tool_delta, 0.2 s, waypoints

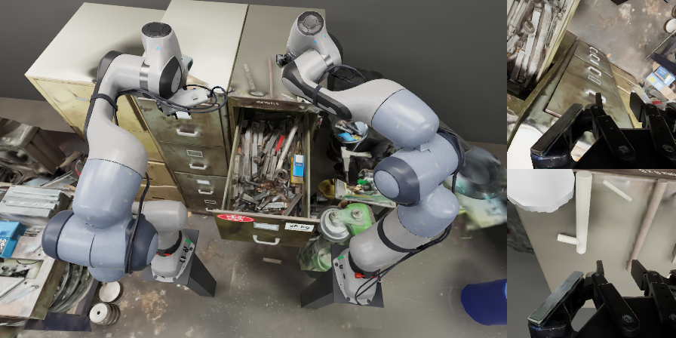R 150 695 884, 0 84 55, -100 0 0, 42. L -250 715 660, -6 99 13, -90 0 -43, 42. Camera 2278, 0 86 52, 100 0 0

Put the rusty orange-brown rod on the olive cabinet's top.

done
